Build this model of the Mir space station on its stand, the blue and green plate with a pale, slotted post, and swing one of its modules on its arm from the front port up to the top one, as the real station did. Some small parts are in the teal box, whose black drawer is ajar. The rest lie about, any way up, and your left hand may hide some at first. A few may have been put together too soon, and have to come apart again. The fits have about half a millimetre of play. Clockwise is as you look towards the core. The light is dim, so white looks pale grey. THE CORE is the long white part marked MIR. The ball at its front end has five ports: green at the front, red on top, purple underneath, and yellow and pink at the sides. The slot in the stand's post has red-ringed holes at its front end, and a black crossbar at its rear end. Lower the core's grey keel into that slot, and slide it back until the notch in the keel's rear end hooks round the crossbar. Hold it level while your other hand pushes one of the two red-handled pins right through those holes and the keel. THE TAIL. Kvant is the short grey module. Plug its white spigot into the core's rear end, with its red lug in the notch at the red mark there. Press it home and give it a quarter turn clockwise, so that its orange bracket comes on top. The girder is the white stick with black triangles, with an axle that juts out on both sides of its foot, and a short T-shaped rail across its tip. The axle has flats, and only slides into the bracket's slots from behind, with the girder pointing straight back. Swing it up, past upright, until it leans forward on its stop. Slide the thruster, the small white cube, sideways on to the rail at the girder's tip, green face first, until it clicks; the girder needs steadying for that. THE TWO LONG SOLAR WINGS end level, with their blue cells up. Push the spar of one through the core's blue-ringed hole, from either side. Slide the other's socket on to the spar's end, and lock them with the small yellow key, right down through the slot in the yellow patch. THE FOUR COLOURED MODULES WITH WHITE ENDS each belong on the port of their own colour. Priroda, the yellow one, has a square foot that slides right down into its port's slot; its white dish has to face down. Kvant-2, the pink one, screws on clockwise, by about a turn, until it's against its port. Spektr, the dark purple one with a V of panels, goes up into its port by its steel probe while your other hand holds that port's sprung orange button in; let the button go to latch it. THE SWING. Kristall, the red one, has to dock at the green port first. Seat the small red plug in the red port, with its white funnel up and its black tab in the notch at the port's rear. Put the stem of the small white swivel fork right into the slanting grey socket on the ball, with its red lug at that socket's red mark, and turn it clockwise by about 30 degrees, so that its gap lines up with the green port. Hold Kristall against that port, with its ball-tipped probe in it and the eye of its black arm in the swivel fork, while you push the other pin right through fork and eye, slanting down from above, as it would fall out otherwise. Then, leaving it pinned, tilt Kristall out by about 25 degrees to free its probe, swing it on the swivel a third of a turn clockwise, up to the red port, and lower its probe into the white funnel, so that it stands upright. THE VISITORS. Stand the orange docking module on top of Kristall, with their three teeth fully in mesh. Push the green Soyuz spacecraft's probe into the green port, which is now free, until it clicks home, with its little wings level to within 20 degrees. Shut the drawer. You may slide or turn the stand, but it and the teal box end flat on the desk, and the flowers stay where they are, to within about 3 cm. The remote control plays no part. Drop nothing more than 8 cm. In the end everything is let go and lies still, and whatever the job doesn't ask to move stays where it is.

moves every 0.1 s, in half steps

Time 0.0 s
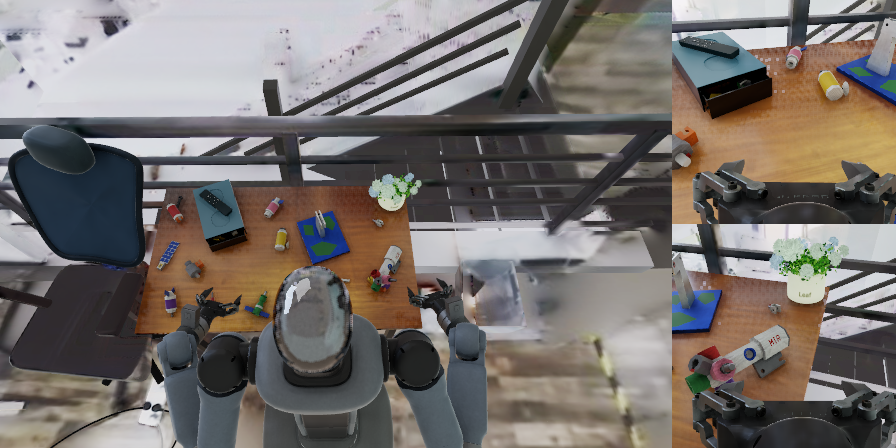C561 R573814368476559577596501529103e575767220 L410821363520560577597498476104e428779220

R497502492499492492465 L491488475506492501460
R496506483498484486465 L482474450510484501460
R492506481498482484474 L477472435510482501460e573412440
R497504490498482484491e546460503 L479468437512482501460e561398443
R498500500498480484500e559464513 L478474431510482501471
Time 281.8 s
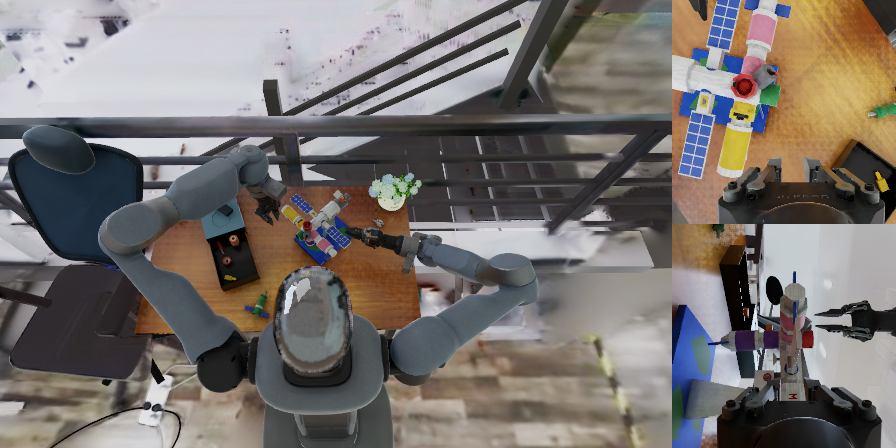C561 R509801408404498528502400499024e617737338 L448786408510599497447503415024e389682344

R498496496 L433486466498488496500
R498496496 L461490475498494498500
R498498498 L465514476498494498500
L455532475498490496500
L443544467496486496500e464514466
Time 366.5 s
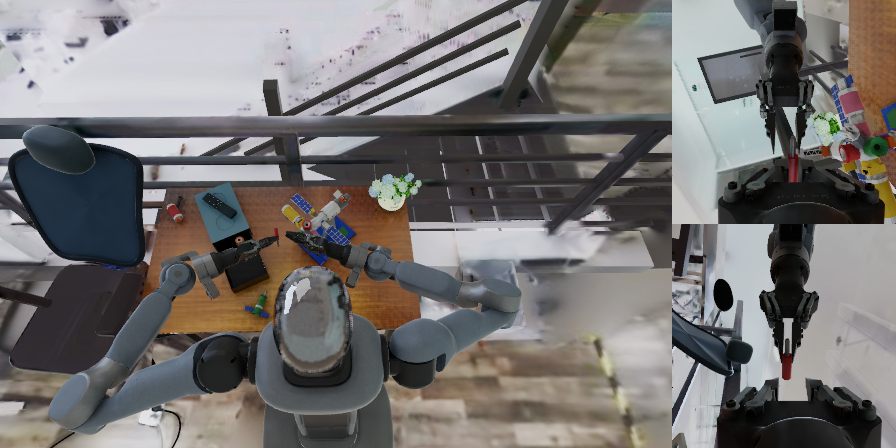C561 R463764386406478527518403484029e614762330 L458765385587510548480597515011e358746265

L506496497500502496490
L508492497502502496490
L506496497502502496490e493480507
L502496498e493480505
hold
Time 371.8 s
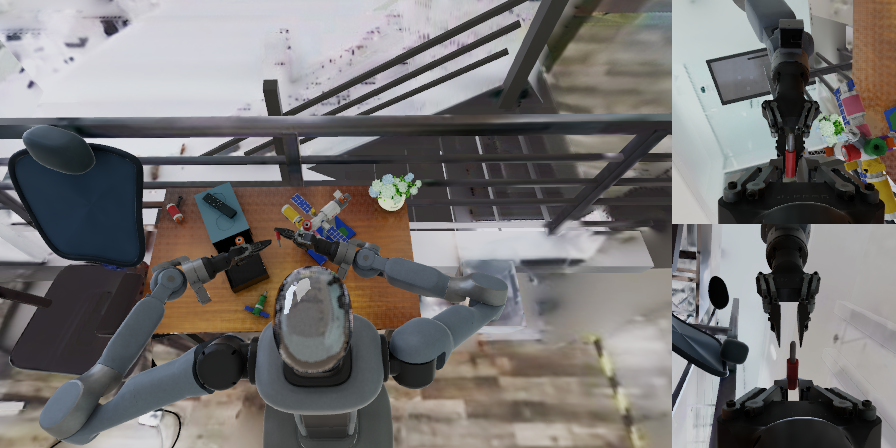C561 R454761389407476527520403484011e607766336 L453763381588507547483597517022e358740260

hold
hold
L474498515495490487534
L446498530491478477534
L457506523492484485524
L459506523492486483506e498484498
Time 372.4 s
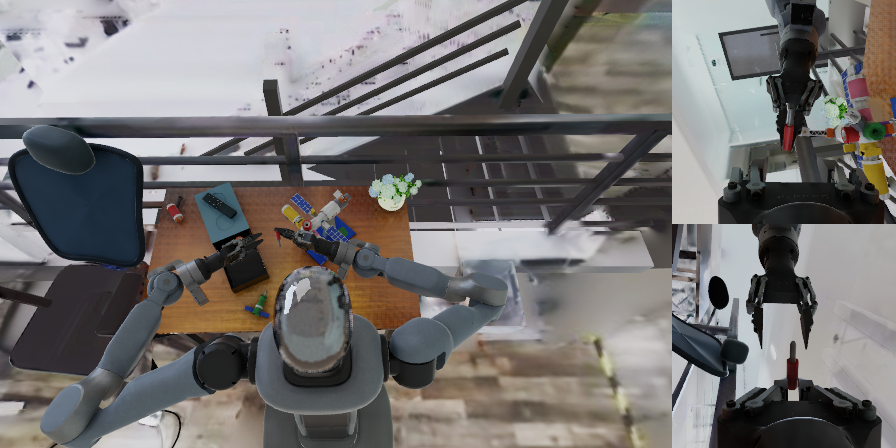C561 R454761389407476527520403484011e607766336 L446762386583499555493599511055e359740257

L446500532491480475500e498480498
L459508523492484485500
L461506522492484485500
L444502530491478477500
L459506519492486485500
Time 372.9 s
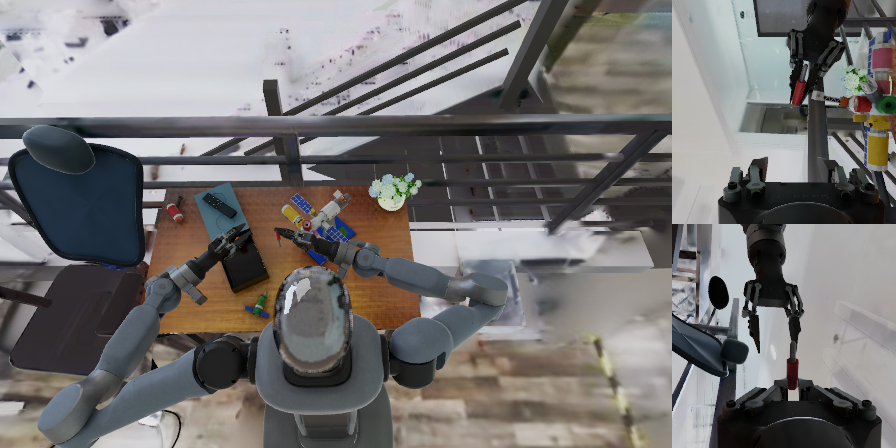C561 R454761389407476527520403484011e607766336 L434762392573490568510599505055e359738257

L459506521492486485500e498488504
L444502532491478477500e496486504
L461506522494486485500
L463506520492486483500
L446502530489480477500
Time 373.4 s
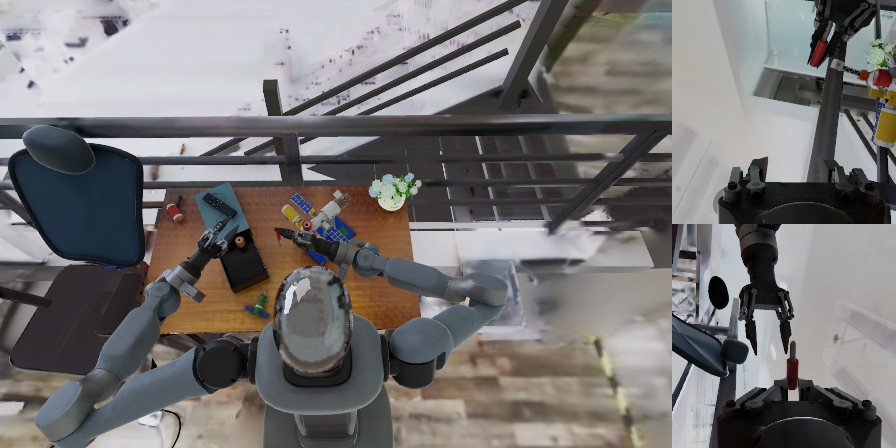C561 R454761389407476527520403484011e607766336 L424761398561484577524597501055e359737258

L463506520492486485500
L461506520494486485500
L444504530491480477500
L463504522494486485500
L465502522494486485500
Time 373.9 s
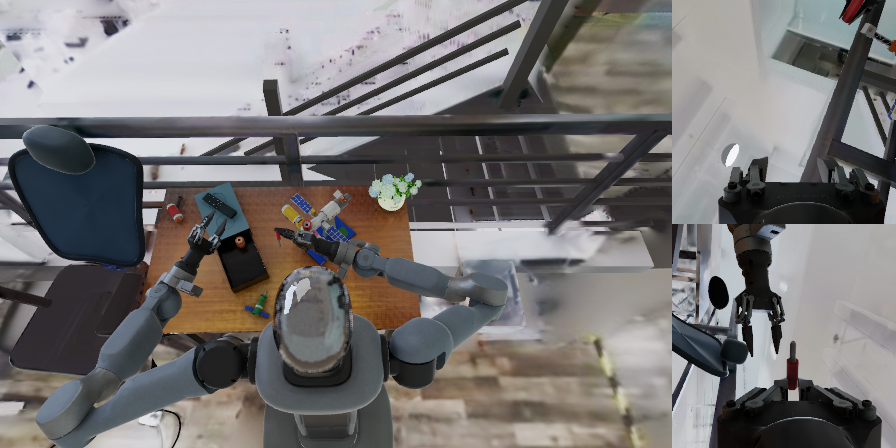C561 R454761389407476527520403484011e607766336 L412762404547481586540592499055e358737258

L446500530491480475500
L465500520494486483500
L468510518494486485500
L455516527491480477500
L452534529489478473500
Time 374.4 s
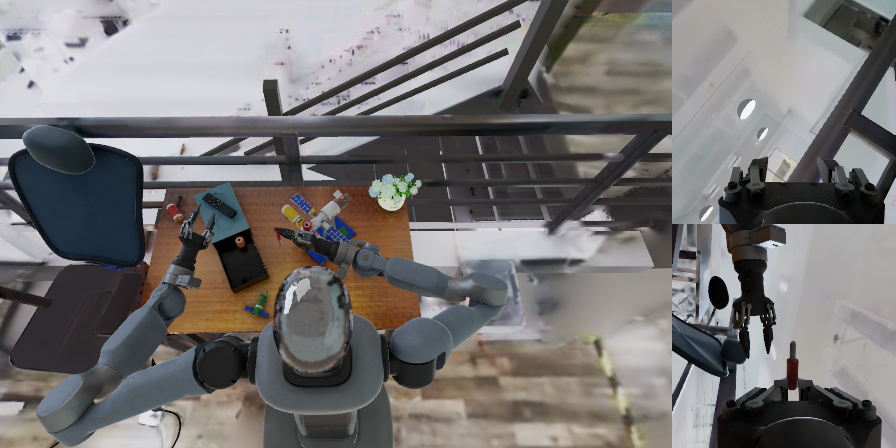C561 R454761389407476527520403484011e607766336 L399764412525480595559581501055e357736262

L457548525489476473500
L459558523487476474500
L461558524487478474500
L478534514492488485500
L478536514492488485500
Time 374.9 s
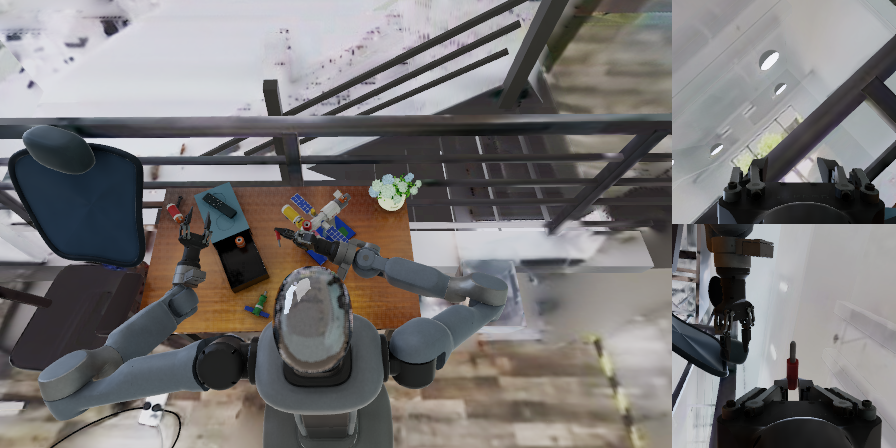C561 R454761389407476527520403484011e607766336 L390775417506485599573568506055e354733274

L463548520491478477500
L480534514494488485500
L480536512491488487500
L460550517489480477500
L484536514493490487500e508462589
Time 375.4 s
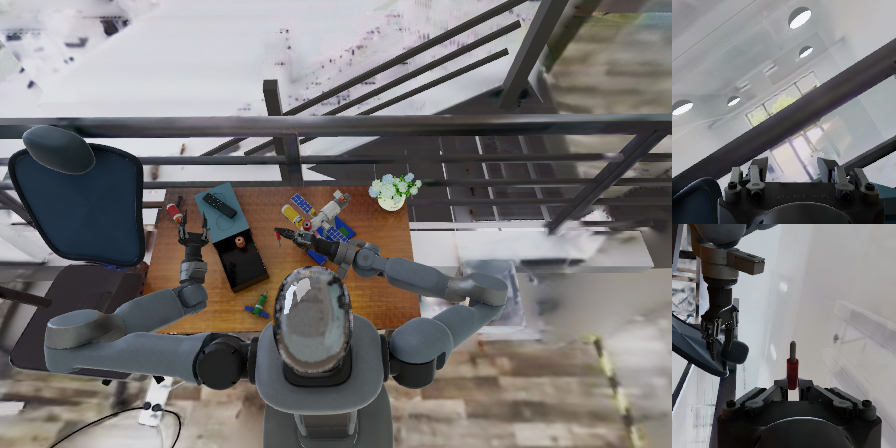C561 R454761389407476527520403484011e607766336 L381785421487493599583554515055e353723296

L479538512493488487500e512478572
L462554516489478477500
L478534514494486485500
L480532516494488485500
L462548518489480477500e507510527
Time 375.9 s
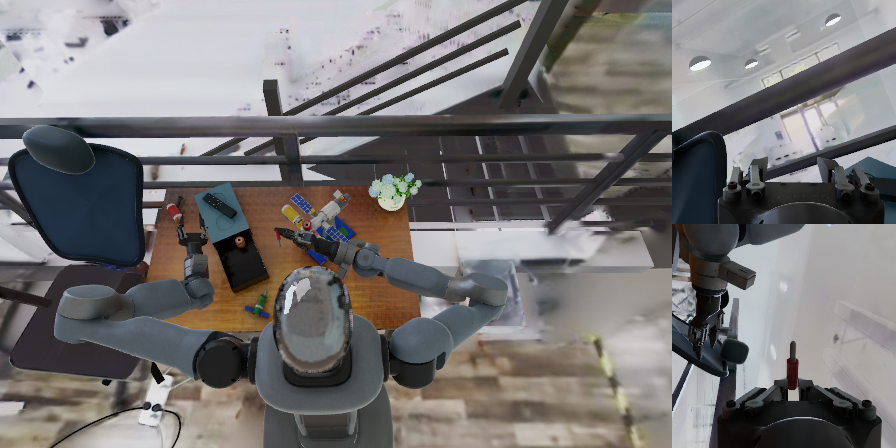C561 R454761389407476527520403484011e607766336 L373796425471505596588540525055e356720312

L480528516494488485500e503514510
L476532513496488485500
L462550518491480477500
L478530518494488485500
L480528518494488485500e501514508
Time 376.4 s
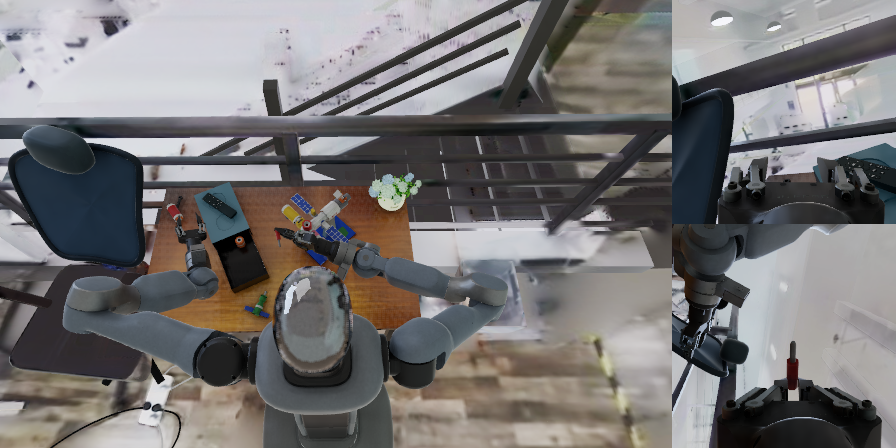C561 R454761389407476527520403484011e607766336 L366805429460516590590528535055e357722317

L464550518491480477500e503520512
L474528515496486485500
L474530515494486485500
L464548518489480477500
L476526519496488485500
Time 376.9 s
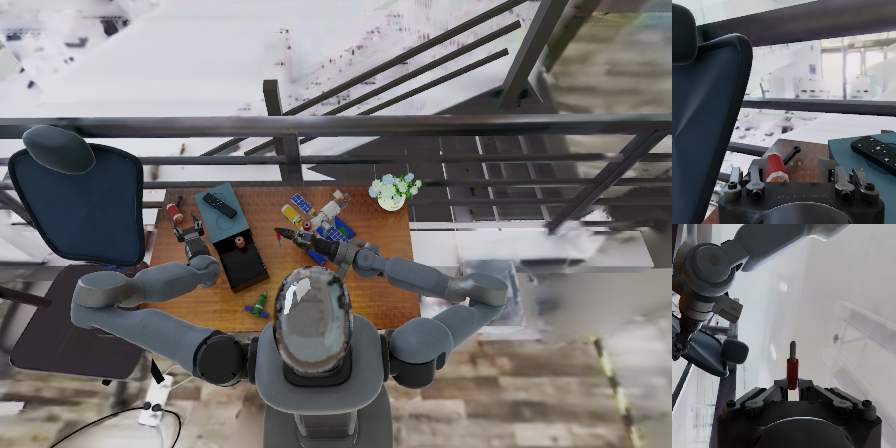C561 R454761389407476527520403484011e607766336 L358816433451530582587515547055e358725321

L474528517496486485500e501518506
L464550516491480477500e505522511
L474528517494488485500
L472526517493488487500
L470540515492484481500
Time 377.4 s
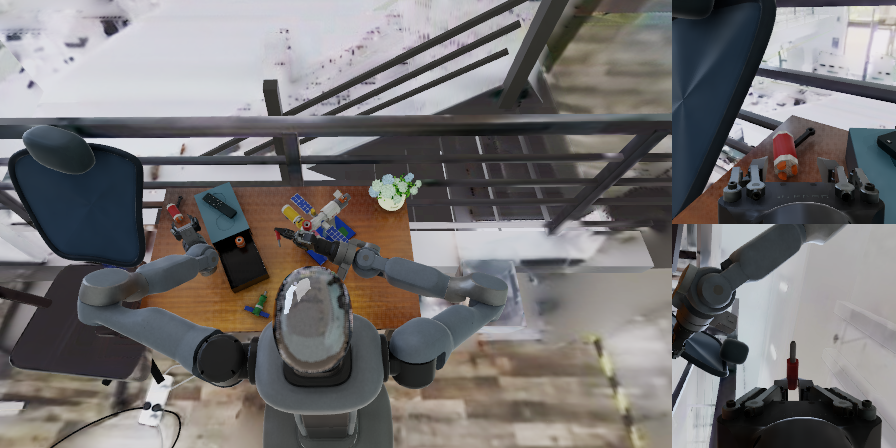C561 R454761389407476527520403484011e607766336 L352825436446544572581505558055e360728324

L474528519496486485500
L476522517497492494500
L480518520498496496500
L480516518
L484512514
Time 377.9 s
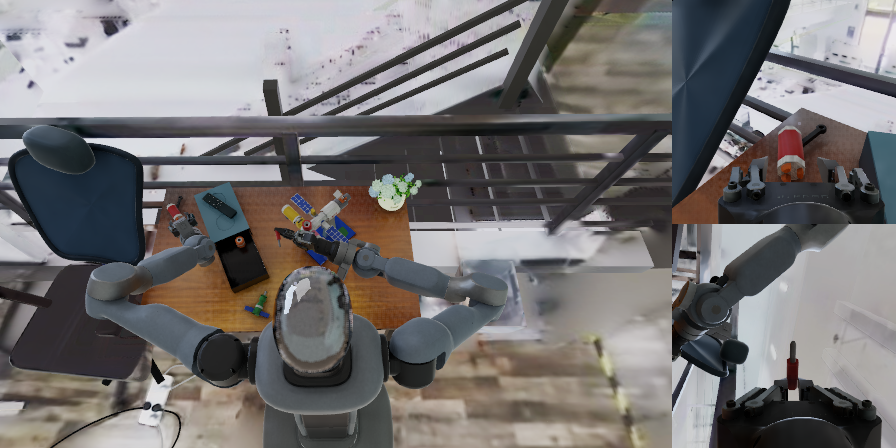C561 R454761389407476527520403484011e607766336 L347830440445548568578501563055e361730328

L491512511498498498500
L493510509
L493506509
L493508507
L493508507e508492515
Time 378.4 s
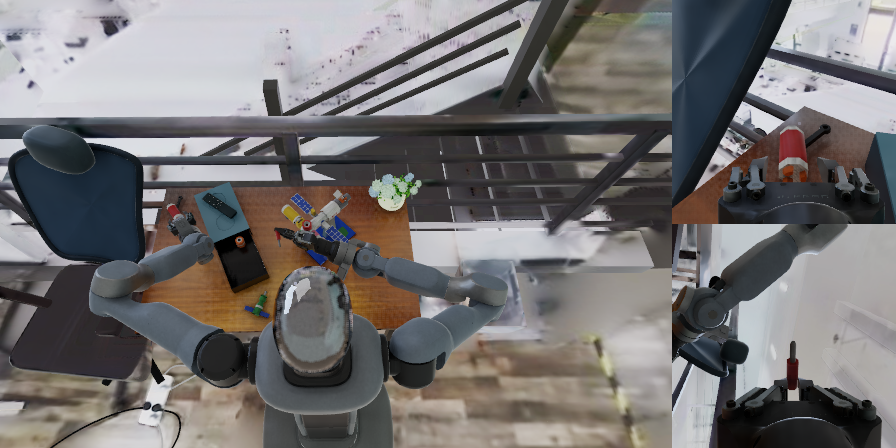C561 R454761389407476527520403484011e607766336 L344833442445550567577501564055e363731330

L495506507e508492517
L493502505
L496500504
hold
hold
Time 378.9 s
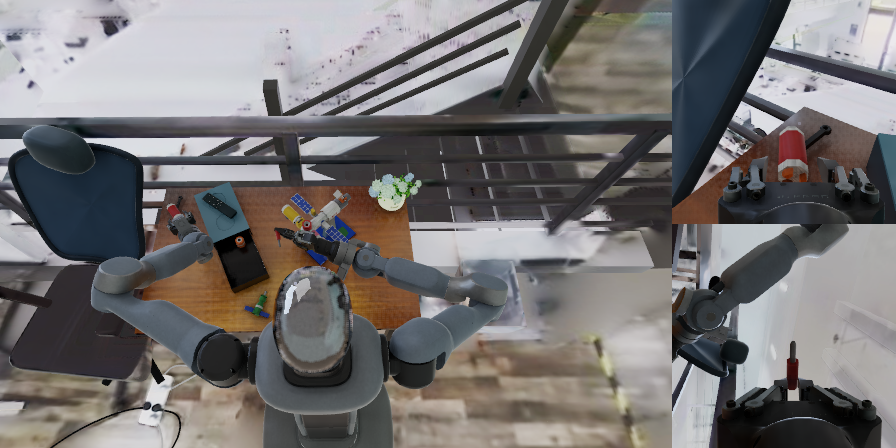C561 R454761389407476527520403484012e607766336 L344833443445549567577501563055e364730332

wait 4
L493508511
L486514518
L482516516
L484514514
L491508509
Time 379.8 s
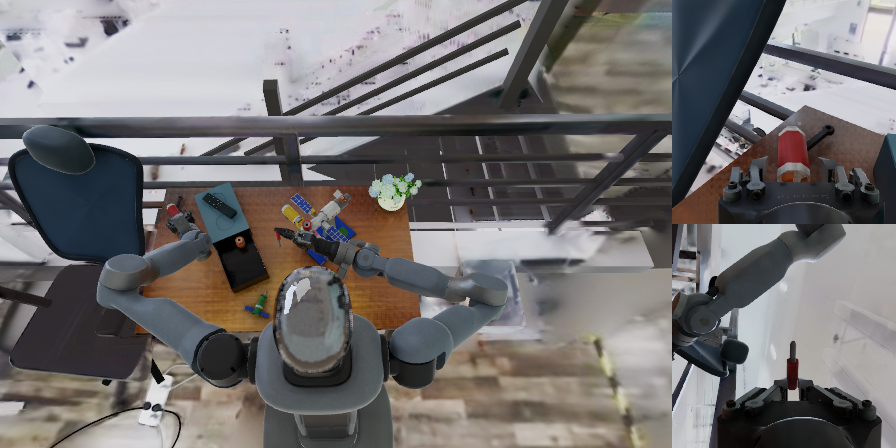C561 R454761389407476527520403484012e607766336 L341836447445550567577501563055e365732334

L493506507e510496515
L493506507e510494517
L493502509
L491502509
L493506507
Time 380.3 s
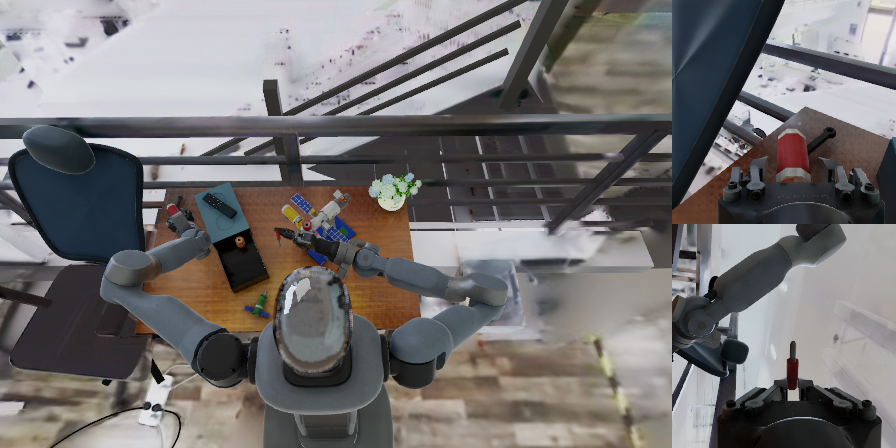C561 R454761389407476527520403484012e607766336 L340838449445549567577501563055e367732337

L493508505
L495504505
L498502502500498500460
L500502500500498500460e505494509
L500502500500500500460e505494507
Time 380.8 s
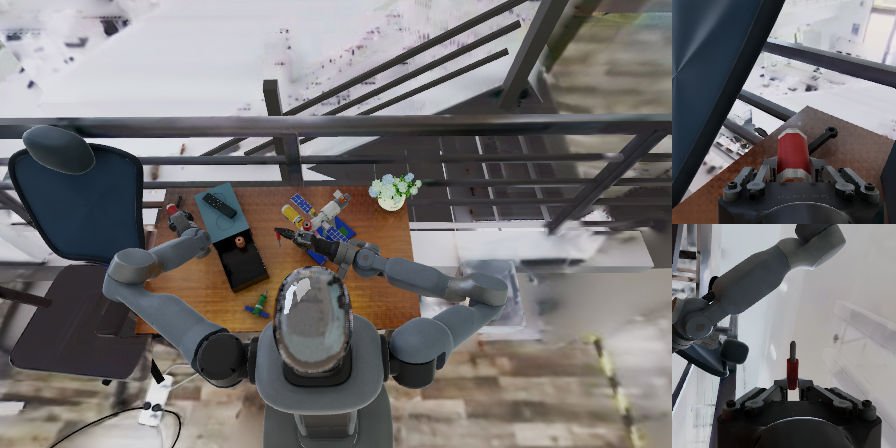C561 R454761389407476527520403484012e607766336 L339839450444550566577501564034e368733339

L500500500500502500466
L500500498500500500466
L500500498500500500466
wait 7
R503506508513502491490 L500472496
R506514517524502481490 L503444494500502498490
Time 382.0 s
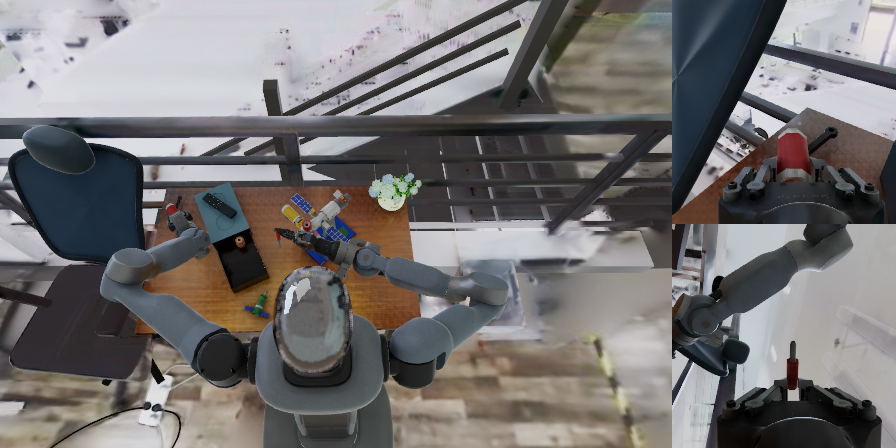C561 R455762389406478526516404478012e608765336 L339835449445550567577501563034e367730337

R509516525527504479490 L526442483501510492490
R510514521524504481490 L546456467499518488490
R506512515518502486490 L546476465499518488490
R506508517516502488490 L548474467499518488490
R506512517518502486490 L555472462500522486490
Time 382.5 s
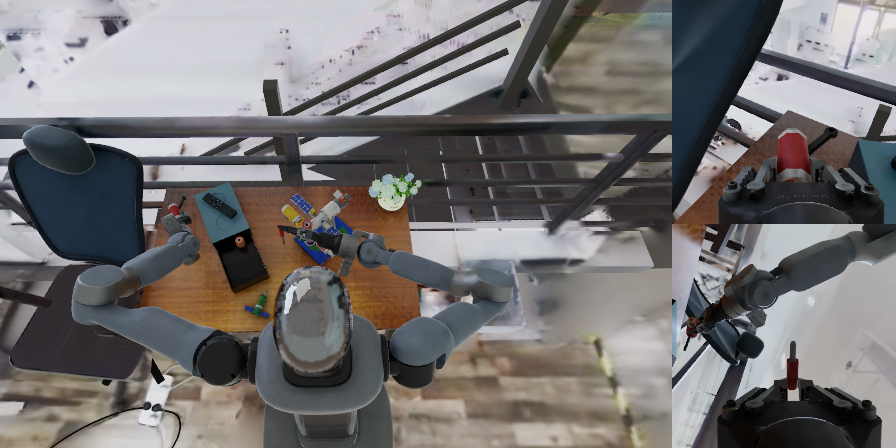C561 R456765393404487525502409459012e609761337 L347825441459554573585494552034e359723320

R508512517518502484490 L557468458502522486490
R505508511509502489490 L537482476501512492490
R505506511511502491490 L541480477499514490490
R505510511518502488490 L548470467499520488490
R506510517520502484490 L551466458502520486490
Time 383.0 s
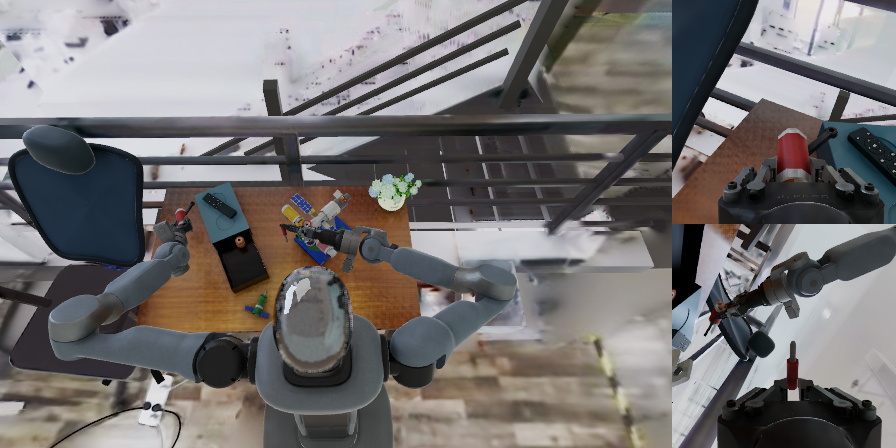C561 R457767396403493525493414449012e610758338 L357820433474558578591487540034e353723303

R505506513511502491490 L537478478501512490490
R505506513511502491490e500502498 L537478478501514490490
R506512515516502486490 L548468467501520488490
R508510519518502486490 L551464458502520486490
R508510519520502486490 L560462467502522486490
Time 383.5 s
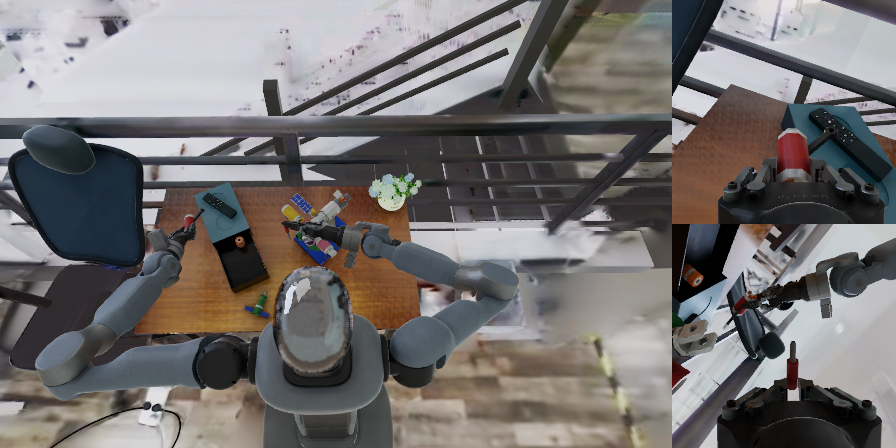C561 R459769399403500526483424438012e611757339 L368815423493560580594478525034e352729283

R508512517520502484490 L562466469502522486490
R508512517518504484490 L560470471502522486490
R506510517518504484490 L564478473502522486490
R505508513518502486490 L565482475502520486490
R507508513518500486490 L569488474502520486490
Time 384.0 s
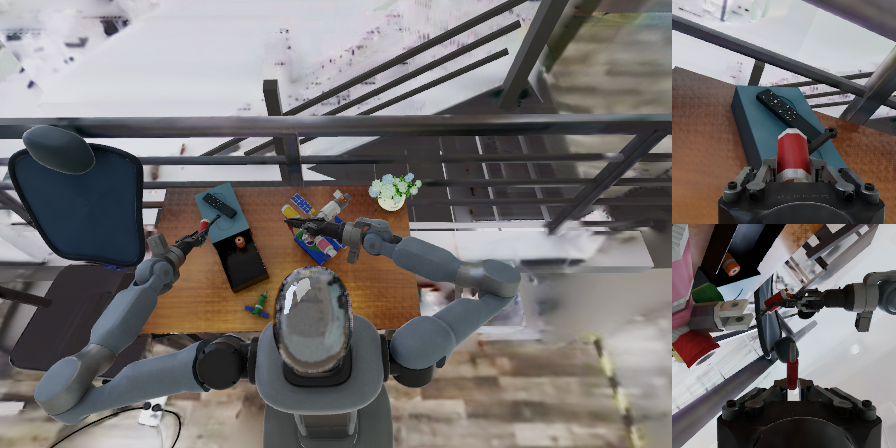C561 R460772403405509529472439426012e611753340 L384809415516559579594466507034e354734270

R506510515518502484490 L569492474502522486490
R508510517520502484490 L569492476500522486490
R507508513520502486490 L567492476499522488490
R506510515518502486490 L567490476501522488490
R506510515518502486490 L568492474500520486490
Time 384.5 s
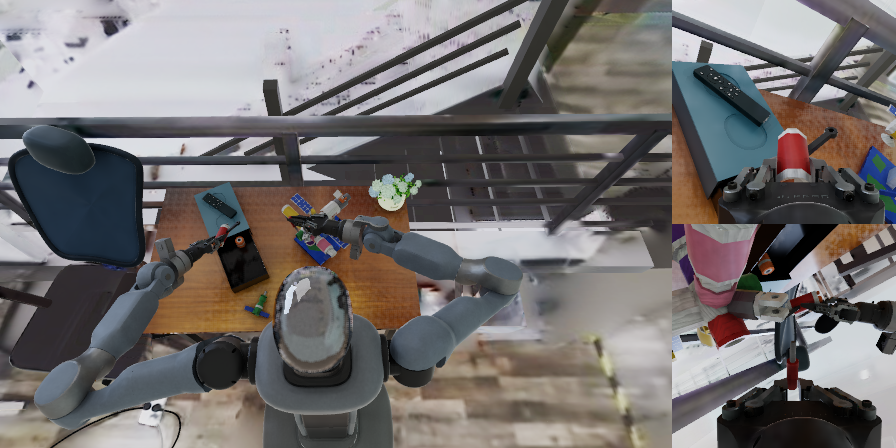C561 R462775407407517532463458417012e612751341 L404807407540555573588454487034e355734269

R506508515520502484490 L568494472500522486490
R503506508511502491490 L542498483499514492490
Re498508498 L542500485499512494490
Re498510496 L559496479499518490490
L574494470500524486490
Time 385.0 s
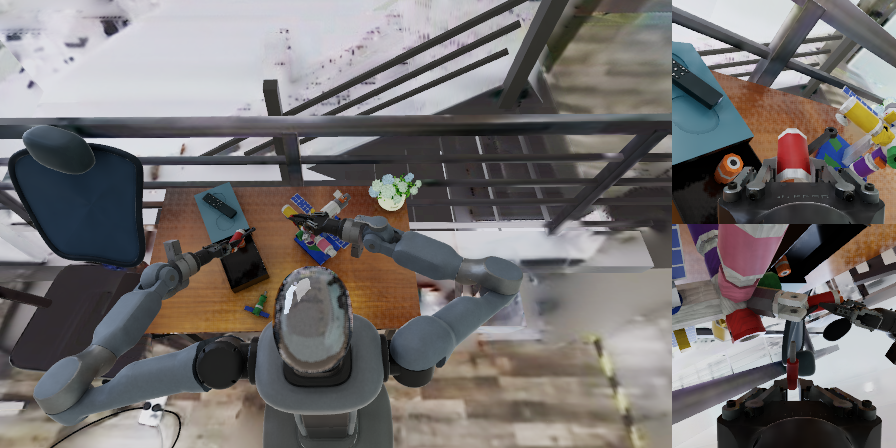C561 R463776408408519535461466415012e612751341 L419805402556550566579445473034e354733271

L540498483499514492490
L538500484499512494490
L557498478499518490490
L570496472500522486490
L540498483499512492490
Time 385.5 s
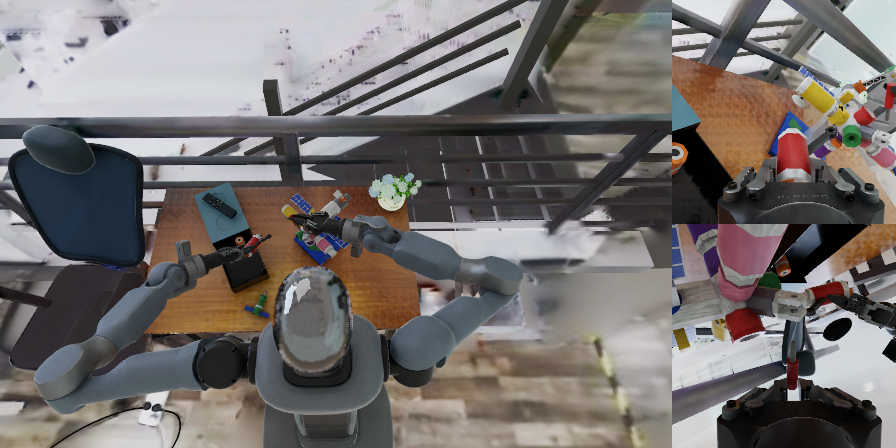C561 R463776408408519535461466415012e611751341 L432804396570545556570439462034e353731277

L538500484499512494490
L557496478499518490490
L570494472500522486490
L538500484499514492490
L536502486499512494490
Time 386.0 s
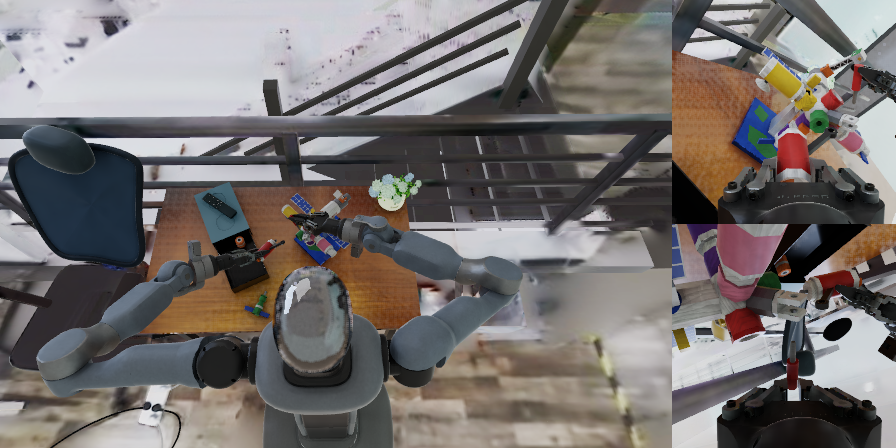C561 R463776408408519535461466415012e611751341 L444803391580539546559434454034e352728286

L546498483499514492490
L553496480497516490490
L542498485499514492490
L525500491498508496490
L518502502
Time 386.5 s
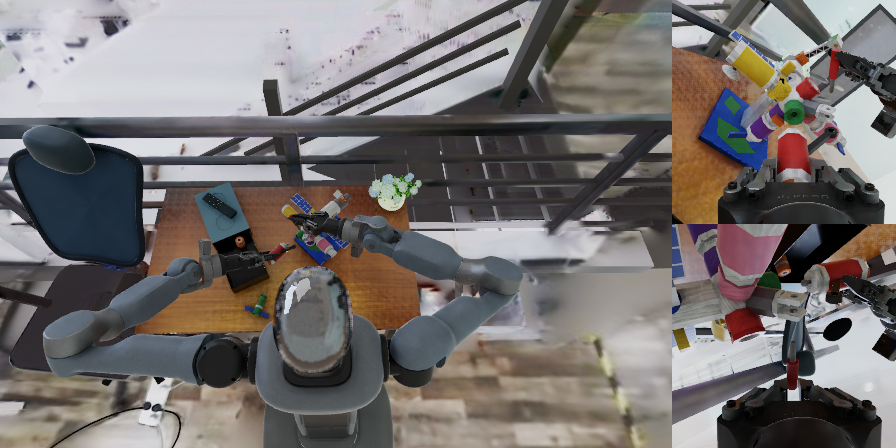C561 R463776408408519535461466415012e611751341 L454802388586534538550430449034e352725295

L519500508500502498490
L517500510
L511502509
L509502509
L509500509
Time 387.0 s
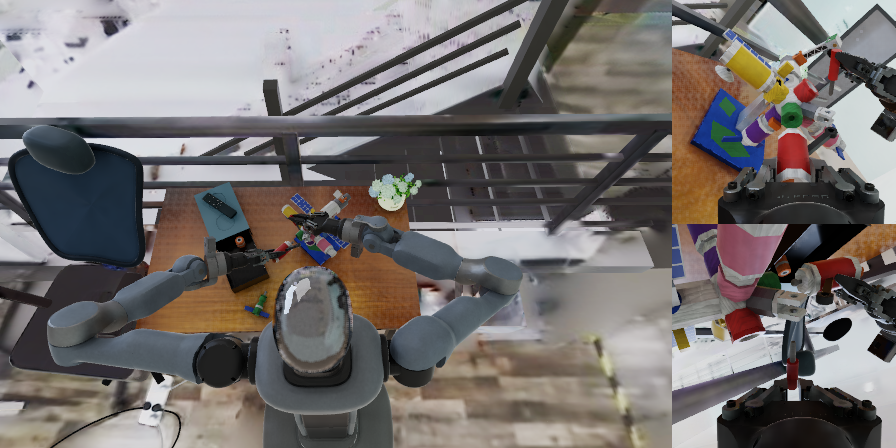C561 R463776408408519535461466415012e611751341 L458802390587533537549430448034e353724300

L509498509500502500490
L509498509e505490525
L509498509
L505498505
hold
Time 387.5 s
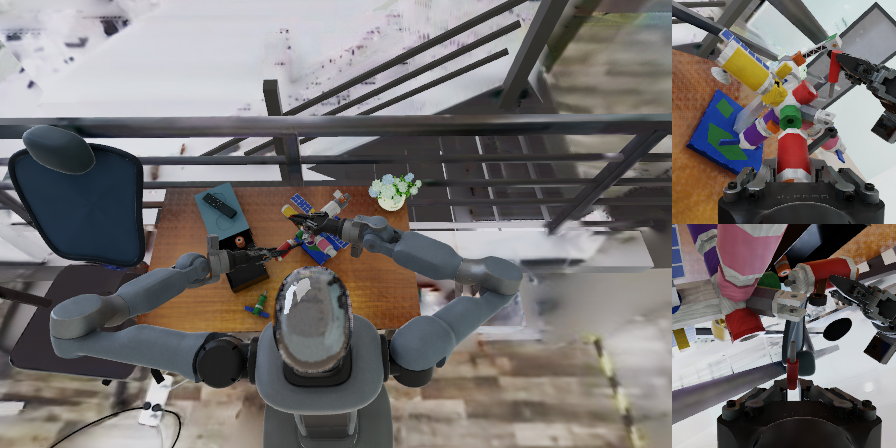C561 R463776408408519535461466415012e611751341 L460802391587533536548430448034e354722304

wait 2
L500498502498498500490
L502496504496496500490
L505496505
L509496505
L511498507
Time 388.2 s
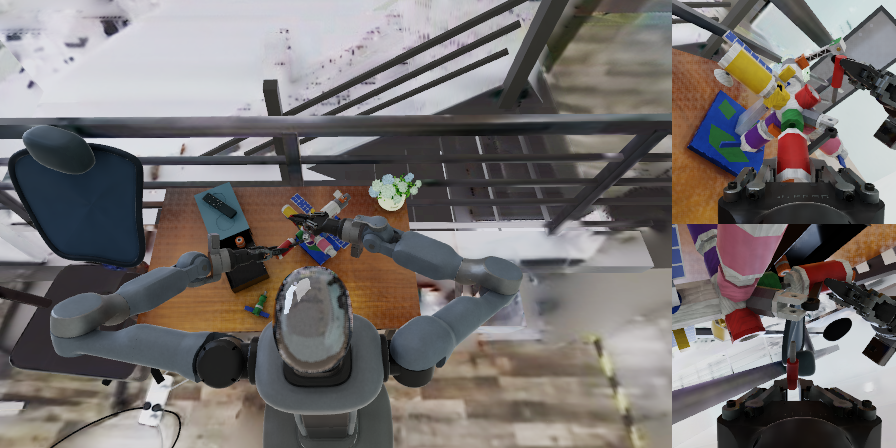C561 R463776408408519535461466415012e611751341 L460802392587534537549429450034e354722305

L509498505
L505500505
L500500500
L500500500
hold
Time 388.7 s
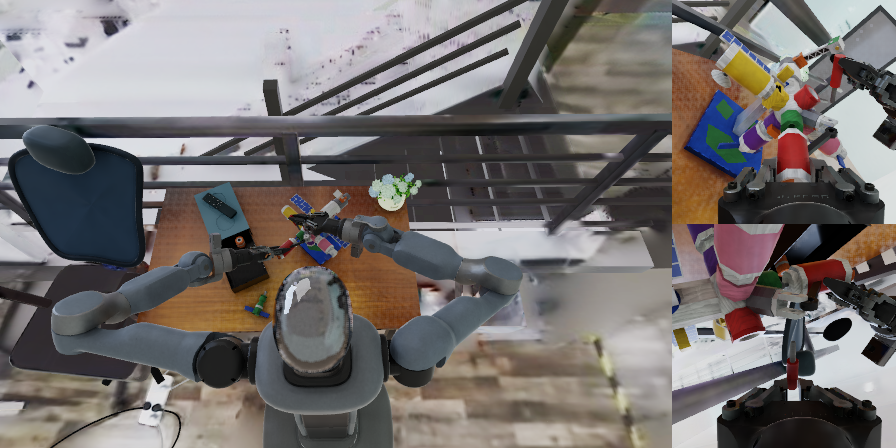C561 R463776408408519535461466415012e611751341 L461802392587533537549428450034e354722306

hold
hold
L496500500
L492500497
L492500497
hold
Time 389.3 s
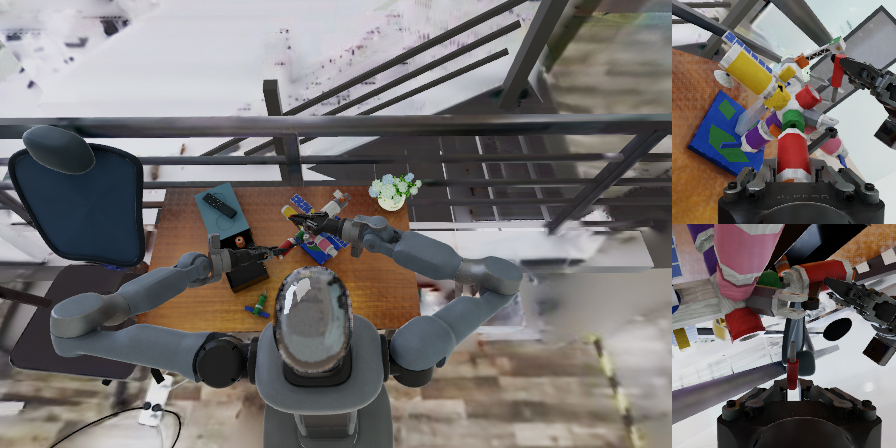C561 R463776408408519535461466415012e611751341 L460802392586534537549429450034e354722305

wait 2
L502500496
L505500495
L508500499
L510500503
L510502503500498500490
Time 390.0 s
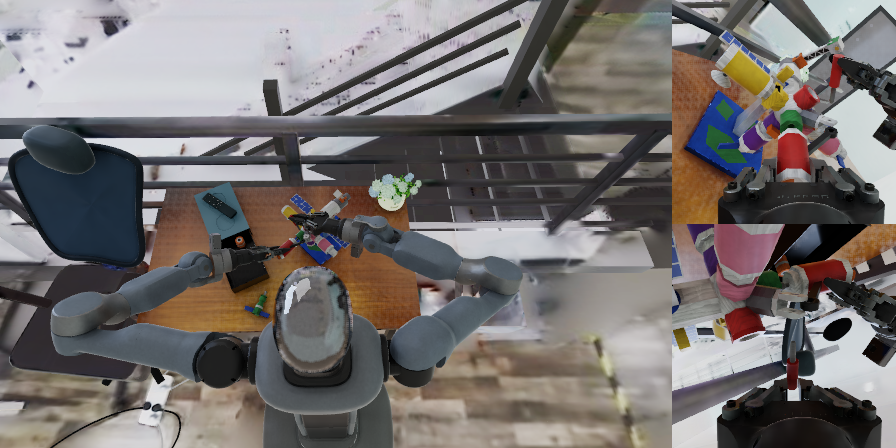C561 R463776408408519535461466415012e611751341 L462801392587533537549429450034e354722305

L508502503
L500500500
L500500500
hold
hold
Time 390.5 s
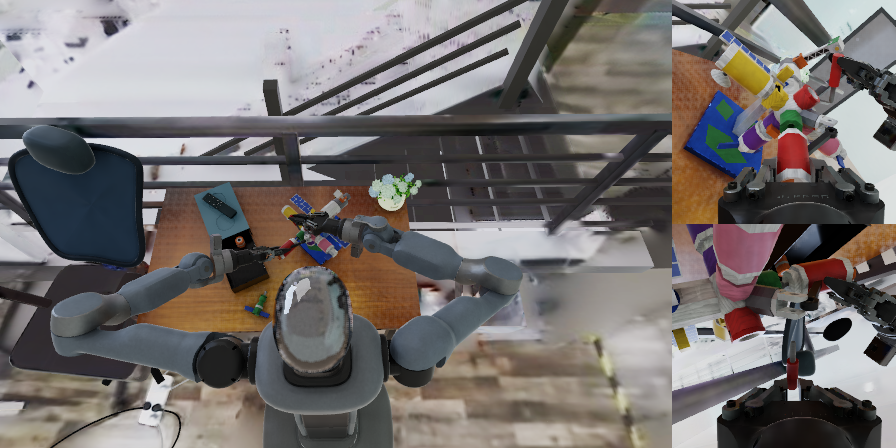C561 R463776408408519535461466415012e611751341 L462801392586533538550429450034e354722305

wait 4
L498500498
L495502495
L496502496
hold
hold
hold
L504500500
L507500505
L507500507
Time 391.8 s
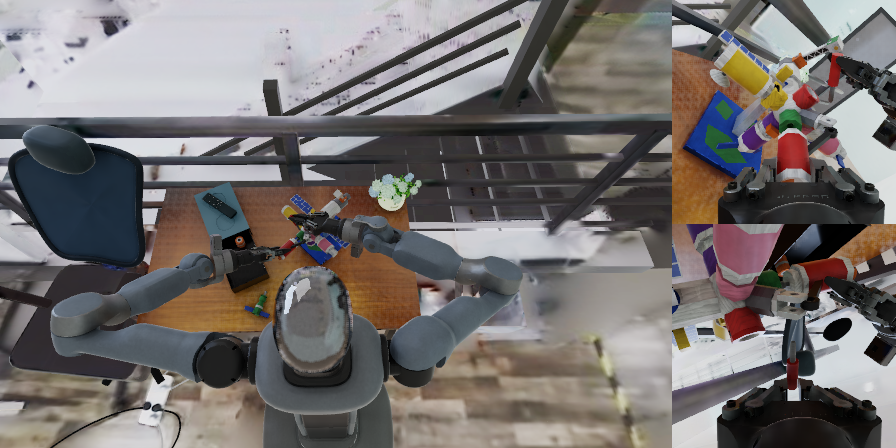C561 R463776408408519535461466415012e611751341 L462801392586533538549429450034e354722305

L505502509
L503500510
L505500509
L505500509
L505500511
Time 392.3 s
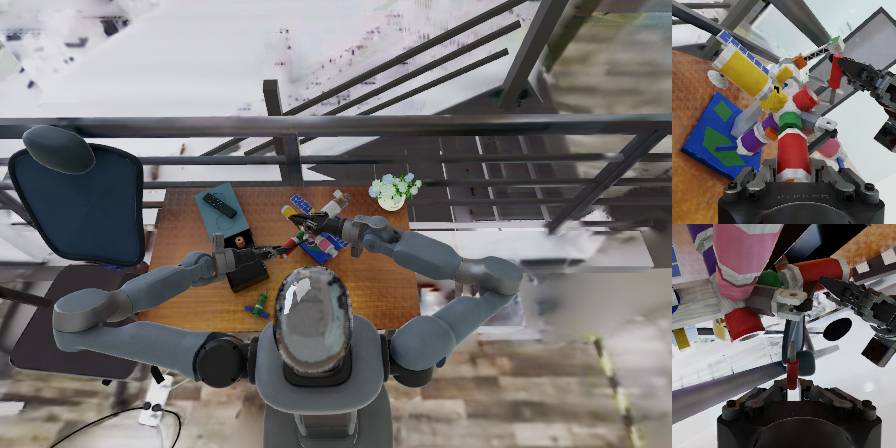C561 R463776408408519535461466415012e611751341 L464801393586533538549429450034e354721307

L507500511
L505500511
L505500509
L505500507
L504498504
